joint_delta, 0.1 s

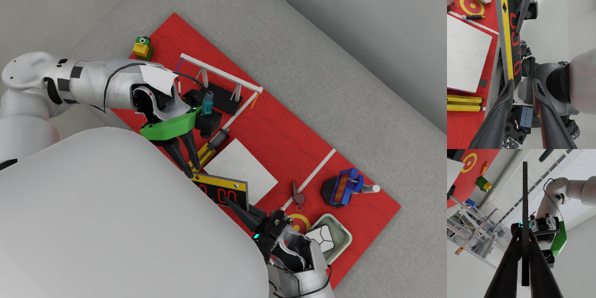R joints -36 -51 60 -20 -84 -29 -27, 176 -23 179, -11 98 -14, -68 3 74, 5. L joints -49 56 -49 -29 -105 -19 64, 175 64 215, -29 -78 -55, -82 -9 57, 21. Camera 168 -14 795, 11 11 -99, 69 -72 0

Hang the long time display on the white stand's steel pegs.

R433510472488502474389495 L495492498506497497503499
